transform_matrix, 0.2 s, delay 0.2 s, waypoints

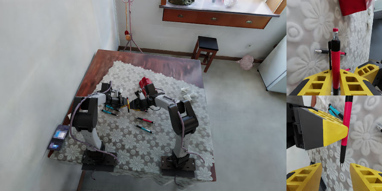R 305 65 102, -4 80 -59, 29 -56 -78, 40. L 349 107 77, 25 -76 -60, 1 -62 78, 9. Camera -190 -15 968, 57 1 -82, 6 -100 3
right matrix: 0.955 0.293 -0.038 0.305 0.204 -0.560 0.803 0.065 0.214 -0.775 -0.594 0.102; gripper: 0.040
left matrix: 0.968 0.007 0.253 0.349 0.202 -0.623 -0.756 0.107 0.152 0.782 -0.604 0.077; gripper: 0.009

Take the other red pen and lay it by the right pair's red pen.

right matrix: 0.963 0.260 -0.064 0.298 0.207 -0.572 0.794 0.084 0.170 -0.778 -0.605 0.074; gripper: 0.041
left matrix: 0.965 -0.005 0.260 0.349 0.200 -0.624 -0.756 0.107 0.166 0.782 -0.601 0.076; gripper: 0.000
